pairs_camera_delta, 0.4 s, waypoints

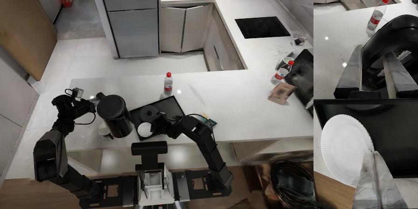R -22 161 1065, -49 12 86, 86 23 46, 3. L -298 -28 862, 65 -47 60, 75 27 -60, 29. Camera 1022, -2 -54 -84

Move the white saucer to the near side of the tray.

R: position x=+110 y=-56 z=+6 rotation rx=+0.5 ry=-0.4 rz=+0.7 grip=-3 | L: position x=+0 y=+0 z=+0 grip=-29
